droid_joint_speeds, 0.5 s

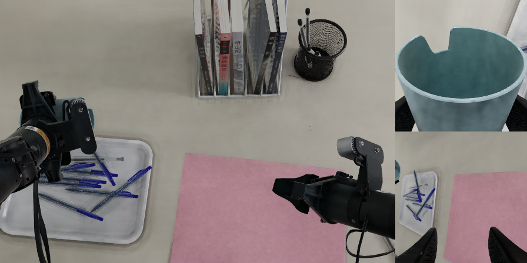R joints 6 69 -20 81 41 -50, 221 -133 134, 40 67 -62, 4 -70 -72, 47. L joints -12 88 -36 64 9 8, 352 263 99, 63 4 -78, -76 -16 -63, 76. Camera 3 -4 853, 40 2 -92, 1 -100 -2

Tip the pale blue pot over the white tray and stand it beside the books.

[0.00, 0.00, 0.00, 0.00, 0.00, 0.00, 0.53, 0.09, 0.31, -0.12, -0.15, -0.66, -0.24, 0.34]
